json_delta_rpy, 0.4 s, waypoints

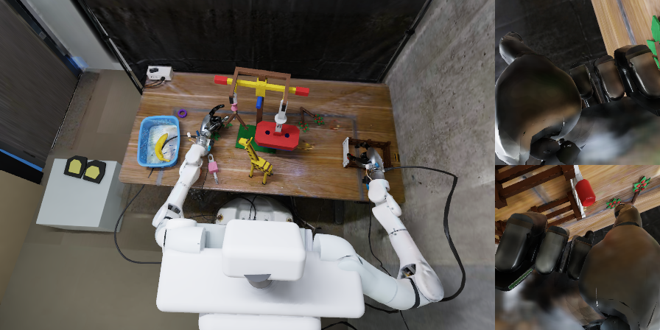R 482 -444 145, 51 49 -70, -70 71 -1, 46, tips -31 -133 241, -29 -189 242, -7 -144 142, 13 -145 137, 32 -150 128. L 656 180 150, 41 -89 18, 85 30 -44, 95, tips -45 118 232, -49 229 232, -12 152 144, 5 158 133, 24 163 123. Camera -47 28 1254, 36 2 -93, 6 -100 0

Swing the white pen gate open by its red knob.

{"right": {"position": {"x": -6.8, "y": -2.1, "z": -1.1}, "rotation": {"roll": 0.2, "pitch": 0.1, "yaw": 0.0}, "grip": 0.52, "thumb": {"thumb_x": 0.2, "thumb_y": -0.6, "thumb_z": -0.1}, "index": {"index_x": 0.2, "index_y": 0.8, "index_z": -0.1}}}
